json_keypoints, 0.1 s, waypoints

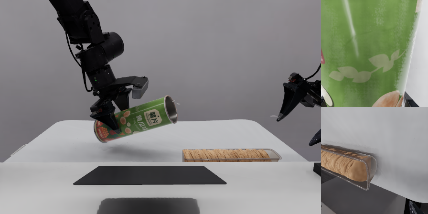R 190 -301 97, 2 58 -81, 1 -81 -58, 87. L 308 80 78, 13 -34 -93, -94 25 -23, 69. Camera -319 -10 267, 97 -1 -23, -1 -100 0
{"right": {"points": [187.7, -371.5, 194.0, 189.6, -258.0, 127.8, 190.3, -344.8, 65.3]}, "left": {"points": [292.2, 121.1, 190.1, 266.3, 91.3, 68.4, 349.8, 68.9, 88.5]}}

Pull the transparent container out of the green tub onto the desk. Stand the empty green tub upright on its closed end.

{"right": {"points": [183.1, -375.3, 214.5, 185.2, -260.8, 149.7, 185.6, -347.6, 85.9]}, "left": {"points": [288.3, 130.9, 188.8, 262.1, 84.9, 74.1, 337.1, 66.4, 91.7]}}
